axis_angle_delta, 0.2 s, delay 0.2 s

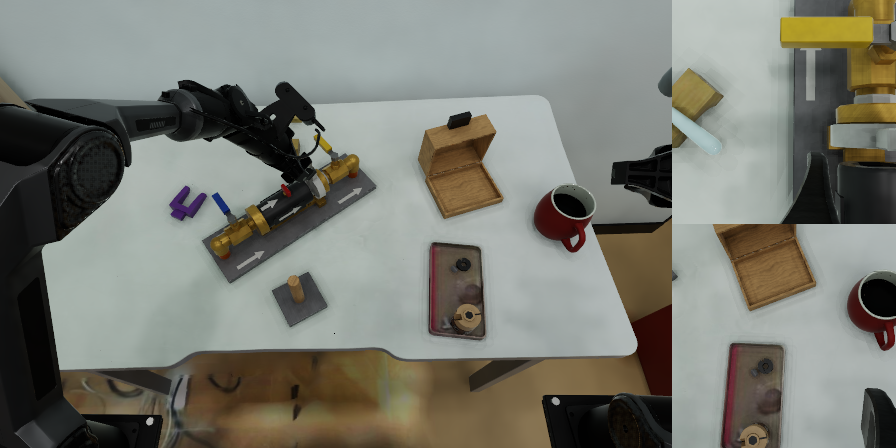R 230 -312 365, 55 -1 -83, -8 -100 -4, 12. L 450 74 136, 29 -38 -88, -81 -59 -1, 60. Camera -10 0 728, 48 2 -87, -3 -100 -3

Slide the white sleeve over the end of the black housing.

right position: 0.0 0.0 0.0; rotation: -0.78 0.63 0.02 0.1; gripper: 1.1
left position: -0.4 -0.8 -0.4; rotation: -0.06 0.76 -0.65 1.2; gripper: 6.0
